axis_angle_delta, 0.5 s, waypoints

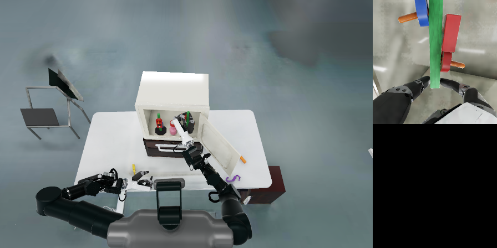R 522 -53 413, 91 -38 17, 38 92 0, 13, tips 9 119 202, 7 161 209, -5 121 139, -23 127 137, -41 133 146. L 301 148 140, 84 -42 -34, -54 -52 -66, 27, tips 4 110 199, 6 166 204, 14 120 137, 31 123 129, 49 129 136. Camera -140 -47 1267, 57 0 -82, 2 -100 1

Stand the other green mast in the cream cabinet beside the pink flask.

right position: 1.2 0.1 -1.7; rotation: 0.16 0.96 -0.24 2.2; gripper: 0.0; thumb: 0.0 0.0 0.0; index: 0.0 0.0 0.0; middle: 0.0 0.0 0.0
left position: 0.0 0.0 0.0; gripper: 3.2; thumb: 0.0 0.0 0.0; index: 0.0 0.0 0.0
